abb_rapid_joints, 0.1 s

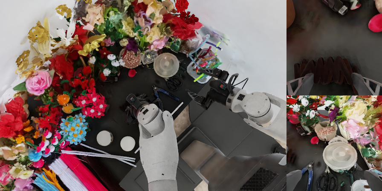R joints -137 -78 86 -108 7 4 1, 251 -183 165, 79 15 -59, 15 -99 -5, 82. L joints 79 -85 -42 -63 -51 29 41, 369 18 45, 42 -3 -91, -8 -100 0, 49. Camera 305 36 1269, 5 -5 -100, -75 -67 0
T_ROB_R: MoveAbsJ [-136.9,-78.3,85.8,-107.5,7.3,4.4,0.6], vmax, fine, tool0;
T_ROB_R: g_MoveTo 82.4;
T_ROB_L: MoveAbsJ [78.8,-85.3,-41.6,-62.6,-51.1,28.8,41.5], vmax, fine, tool0;
T_ROB_L: g_MoveTo 48.7;

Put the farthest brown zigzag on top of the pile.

T_ROB_L: MoveAbsJ [78.8,-85.8,-41.1,-61.3,-50.6,27.7,40.8], vmax, fine, tool0;
T_ROB_L: g_MoveTo 37.3;
